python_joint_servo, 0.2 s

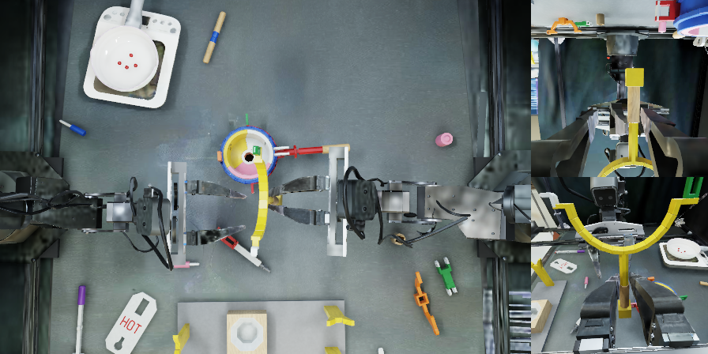R joints -2 -5 49 1 -35 -1, 9 -6 192, 3 98 -18, 100 -3 0, 11. L joints -3 -2 60 -5 -51 3, -8 45 157, 0 -99 -14, 100 0 -1, 40. Camera 0 7 849, 7 0 -100, 0 -100 0
right.servo_j([-0.035, -0.095, 0.859, 0.022, -0.611, -0.019])
right.gripper.move(0.011)
left.servo_j([-0.051, -0.036, 1.041, -0.084, -0.892, 0.051])
left.gripper.move(0.040)

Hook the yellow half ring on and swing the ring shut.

right.servo_j([0.007, -0.040, 0.855, 0.026, -0.716, -0.012])
right.gripper.move(0.000)
left.gripper.move(0.041)
